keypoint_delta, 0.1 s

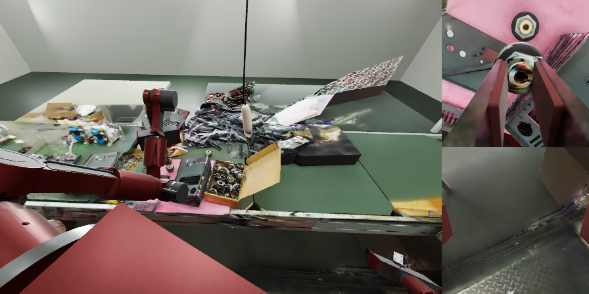R 638 788 255, 31 71 63, 89 2 -46, 92. L -249 567 598, -1 100 3, 93 0 36, 17. Base. Head 29 40. Camera 704, 1 65 76, 100 -1 0

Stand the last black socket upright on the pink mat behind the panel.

R500500500 L467522519483500496514500507 B500500500 E499500
